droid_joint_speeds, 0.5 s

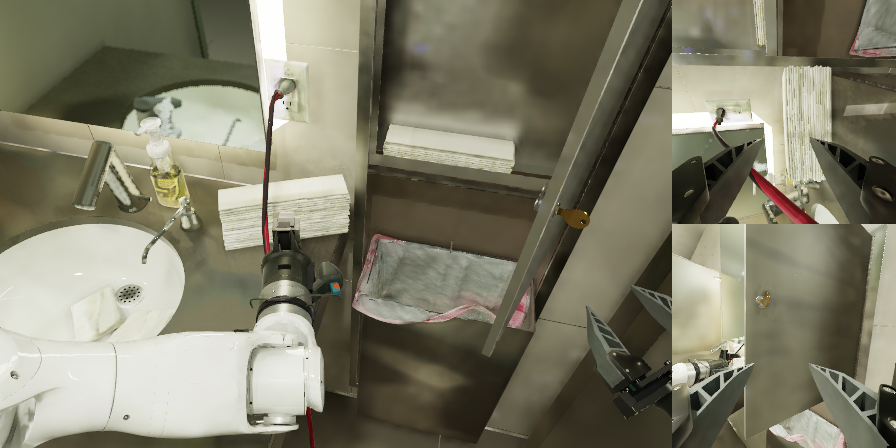R joints -119 -55 120 -136 47 18 27, 425 -183 275, 81 57 10, 57 -82 5, 58. L joints 2 -43 32 -106 -47 55 52, 631 227 109, 97 19 -18, -18 -4 -98, 61. Camera 78 64 712, 69 10 -72, 15 -99 0

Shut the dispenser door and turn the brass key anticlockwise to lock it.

[0.38, 0.44, 0.03, 0.35, 0.39, 0.23, 0.36, 0.47, -0.42, 0.27, 0.40, -0.56, 0.18, -0.06, -0.04, 0.28]
